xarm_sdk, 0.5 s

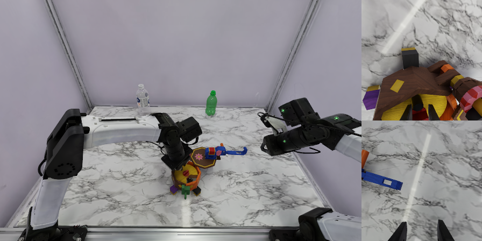R 247 -318 186, 51 14 -85, 27 -96 1, 30. L 235 -6 87, 16 -19 -97, 66 -71 25, 20. Camera -174 1 659, 77 -1 -64, 0 -100 1
right.set_servo_cartesian([247.4, -317.5, 186.1, 179.4, -32.0, 16.1])
right.set_gripper_position(266)
left.set_servo_cartesian([235.5, -6.4, 87.4, 165.8, 0.5, 42.4])
left.set_gripper_position(177)

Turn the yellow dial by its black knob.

right.set_servo_cartesian([247.4, -317.5, 186.0, 179.4, -31.9, 16.1])
right.set_gripper_position(268)
left.set_servo_cartesian([234.9, -6.3, 80.9, 165.9, 0.3, 42.6])
left.set_gripper_position(141)
